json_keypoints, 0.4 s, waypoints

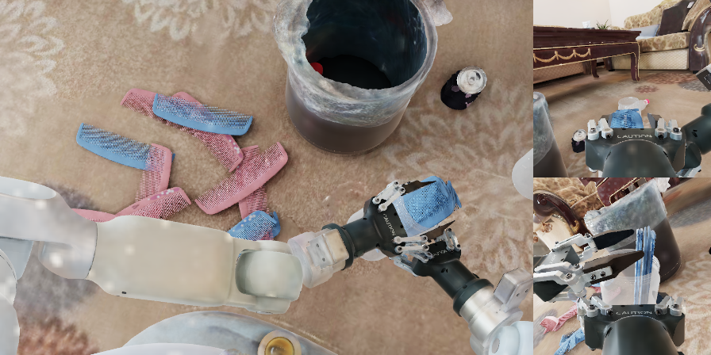R 426 -81 153, 48 79 -37, 62 -61 -50, 86. L 448 -129 240, 74 -64 -21, -67 -73 -10, 65. Camera 107 6 1215, 26 12 -96, 41 -91 0
{"right": {"points": [368.3, -176.6, 197.7, 393.4, -49.1, 179.8, 459.0, -113.4, 127.1]}, "left": {"points": [359.6, -51.9, 264.9, 419.3, -160.6, 235.8, 476.6, -98.0, 244.7]}}

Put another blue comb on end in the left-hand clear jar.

{"right": {"points": [368.1, -176.8, 197.4, 406.1, -61.7, 169.5, 446.2, -101.0, 137.3]}, "left": {"points": [354.8, -47.7, 269.6, 414.0, -156.6, 239.7, 472.0, -93.5, 248.9]}}
